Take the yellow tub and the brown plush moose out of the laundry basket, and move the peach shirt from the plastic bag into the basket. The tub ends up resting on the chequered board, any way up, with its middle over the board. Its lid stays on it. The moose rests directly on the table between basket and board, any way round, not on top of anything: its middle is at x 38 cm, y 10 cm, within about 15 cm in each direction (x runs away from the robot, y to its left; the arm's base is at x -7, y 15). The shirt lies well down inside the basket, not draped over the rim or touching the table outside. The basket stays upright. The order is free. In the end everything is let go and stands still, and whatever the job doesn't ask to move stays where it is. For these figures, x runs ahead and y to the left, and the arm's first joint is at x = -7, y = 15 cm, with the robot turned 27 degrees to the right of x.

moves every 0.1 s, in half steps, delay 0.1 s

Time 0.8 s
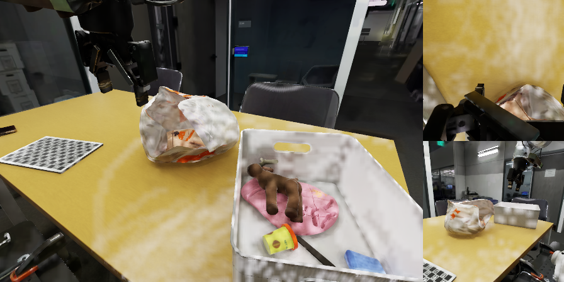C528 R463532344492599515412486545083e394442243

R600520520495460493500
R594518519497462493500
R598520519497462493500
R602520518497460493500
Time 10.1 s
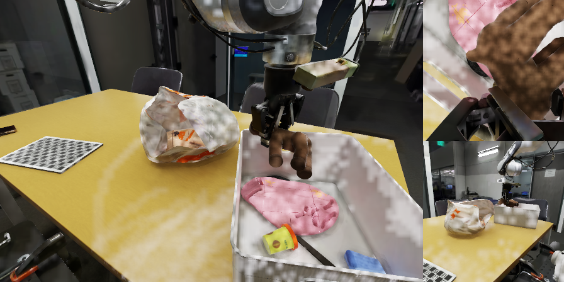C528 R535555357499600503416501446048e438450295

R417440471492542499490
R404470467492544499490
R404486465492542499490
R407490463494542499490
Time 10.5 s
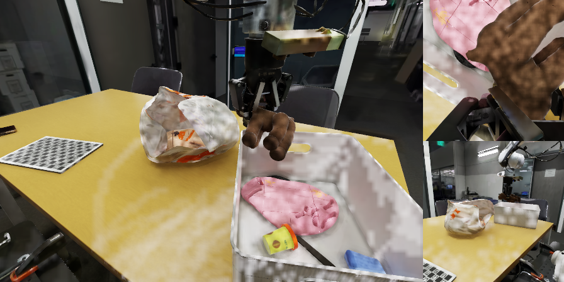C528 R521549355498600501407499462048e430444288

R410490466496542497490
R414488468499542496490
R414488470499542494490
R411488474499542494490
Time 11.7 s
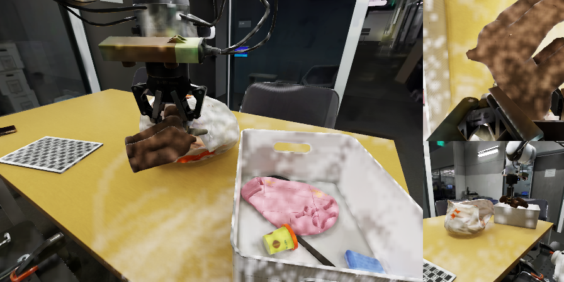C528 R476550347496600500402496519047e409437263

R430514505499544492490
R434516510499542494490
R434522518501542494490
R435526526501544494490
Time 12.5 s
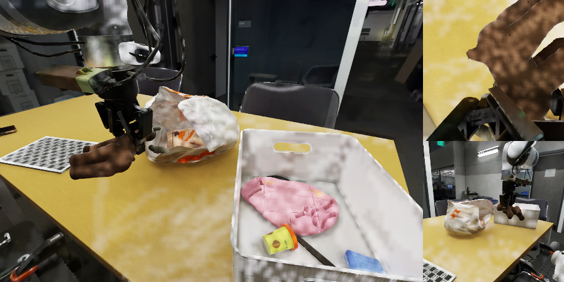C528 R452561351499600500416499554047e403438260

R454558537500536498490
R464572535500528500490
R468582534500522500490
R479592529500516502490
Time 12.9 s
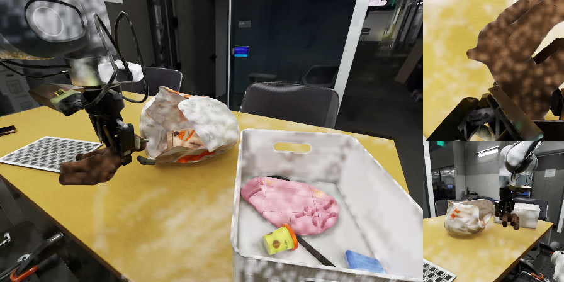C528 R444571353500600500423500564047e404437266

R486594528500512502490
R494588525500508502490
R498566524498508502490
R502556525498506500490
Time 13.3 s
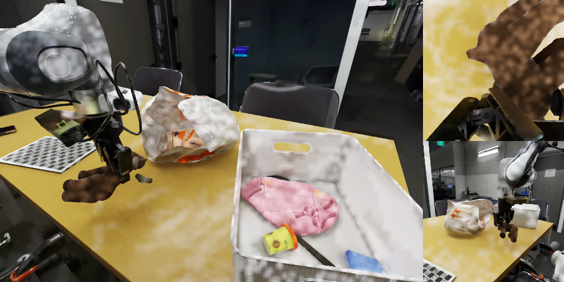C528 R442584354499600500425499566047e409438275

R504546525500506500490
R506540525
R508534524
R509530522
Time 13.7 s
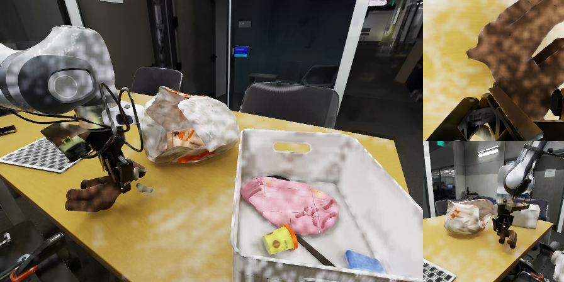C528 R441590354498600501425498566047e412439282

R511526520
R511524520
R513522520
R513522520
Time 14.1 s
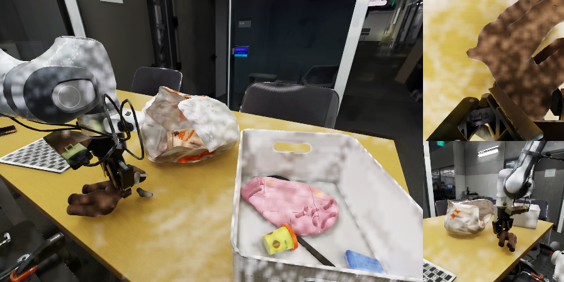C528 R440593354498600501425498566047e414440285

R513522520
R515518521
R515512521
R515506521498504498532
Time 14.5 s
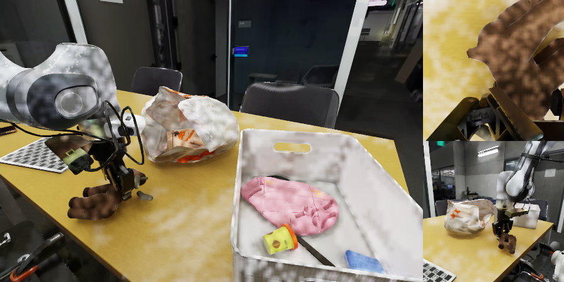C528 R440596354498600501425498566047e415441287

R517504521498504498532
R517502521498504498532
R517502521498506498524
R515504519498504498516
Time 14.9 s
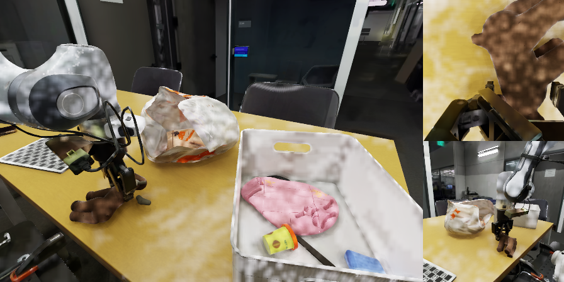C528 R441595355499600501426499567072e416441288

R510504512498504500507
R505504505
hold
hold
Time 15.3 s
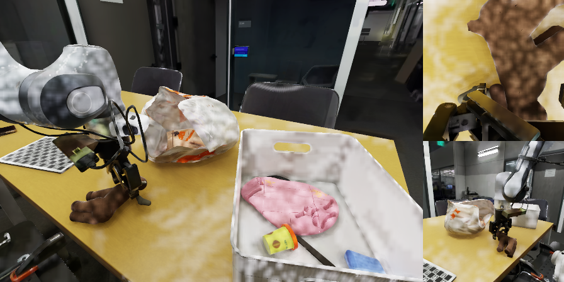C528 R442596357500600500427499568079e417442290

R499498496
R499496496
R499496496
R498496498
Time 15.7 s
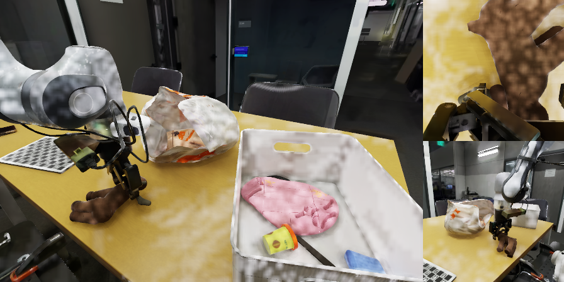C528 R442596357499600500427500568079e417442290

R498496498
R498496498
R498496498
R498496498
R498496498
R498496498
R498496498
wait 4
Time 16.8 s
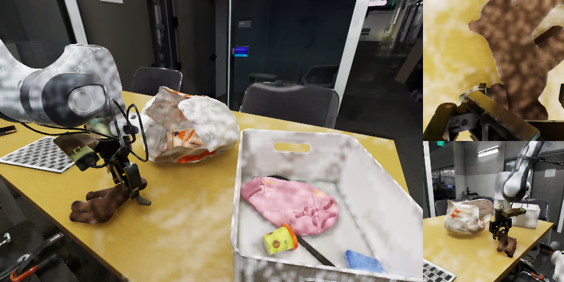C528 R442596357499600500427500568079e417441289

hold
hold
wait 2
R500472502
R500444502
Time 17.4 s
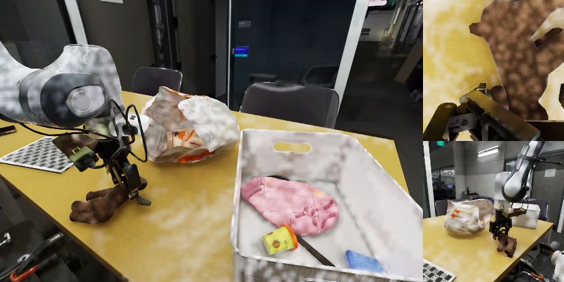C528 R442596357499600500427500568079e416441287

R504400499
R507366497
R529354482502504502500
R548356467501510504500
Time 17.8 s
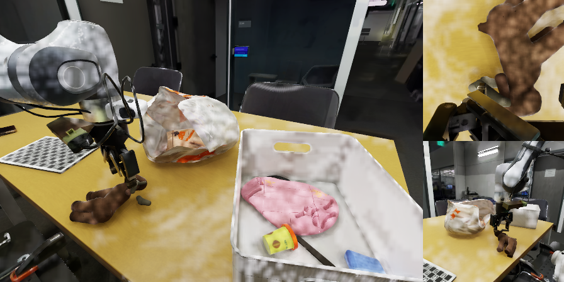C528 R444581356501600498428502569079e410438277

R573370449501514506500
R590384439501518508500
R589408445503516509500
R584428456503514509500
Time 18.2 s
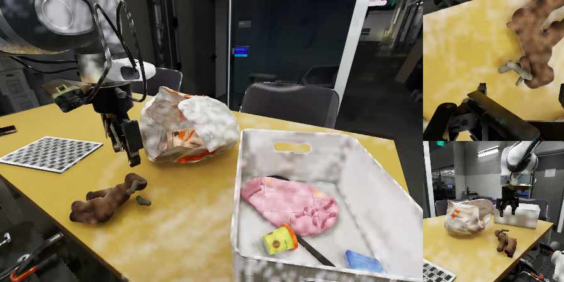C528 R455563347500600497435502576079e402438262

R578444464501512508500
R558464479501508506500
R566472482499508506500
R574478481499508506500
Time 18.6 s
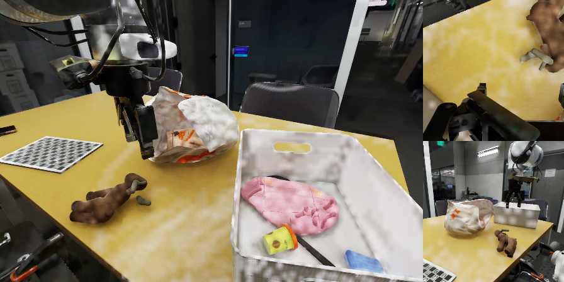C528 R464555341497600498441500580079e400438257

R589476475499508506500
R578484482499506506500
R586494483497506506500
R592502484497506506500
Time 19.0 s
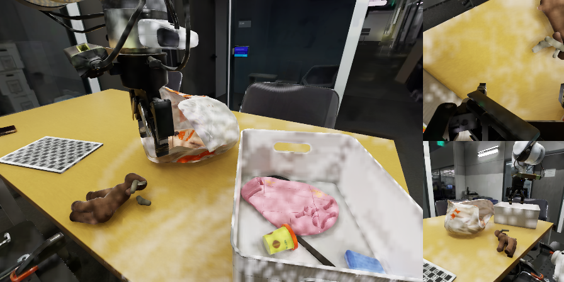C528 R474551337496600499446499584079e402438258

R604506484495508505500
R589508487495506505500
R593508488495506505500
R597510487495506505500
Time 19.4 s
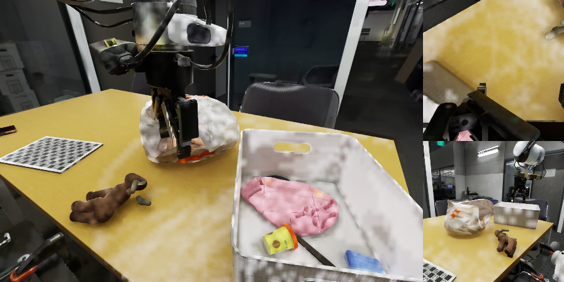C528 R484551333495600499450499587079e406437261

R608510482495508505500
R591510486495506505500
R596512484495506505500
R600512483495506505500
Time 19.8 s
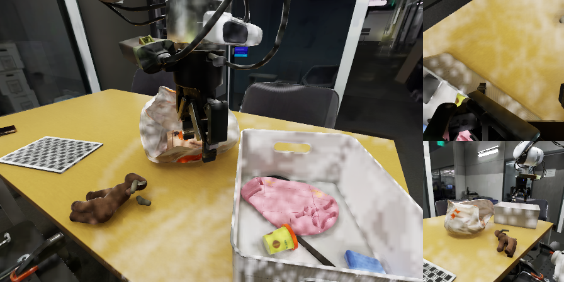C528 R496551330494600498455499590079e411438266

R608512480497508506500
R591512486497506506500
R593514486497506508500
R597514489497506508500
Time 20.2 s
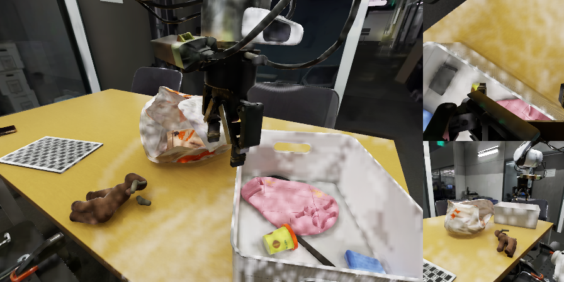C528 R507550326493600497460500592079e418438271

R607514486499508508500
R590514492501506508500
R590524494501508508492
R586532495501508508492
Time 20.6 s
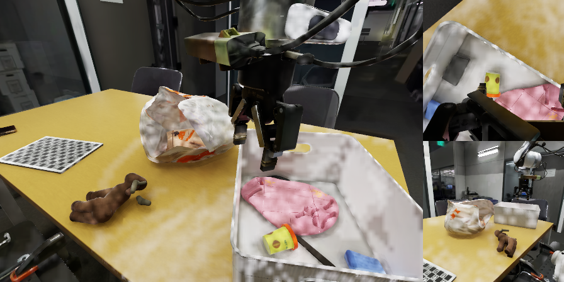C528 R518550323491600496465501594077e425440275

R583534497501506506494
R579536498499506506500
R567532500499504506500
R558532503501502506491
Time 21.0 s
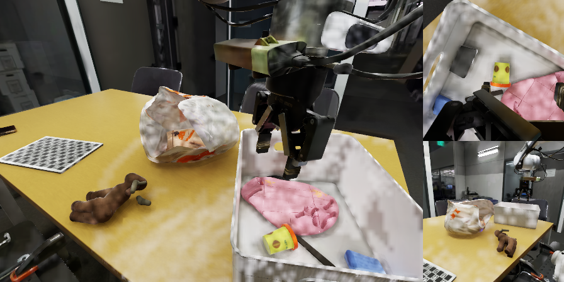C528 R527553321490599496469501595070e431442280

R550530506501502506491
R544528505501500504494
R540528504501500504500
R538528504
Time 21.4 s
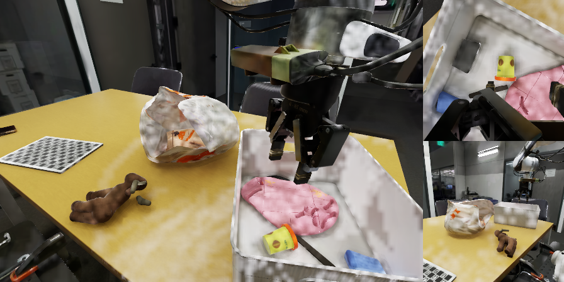C528 R531555320489599495471502596062e435444282

R536528504503500505500
R536528502
R532524503
R528522504
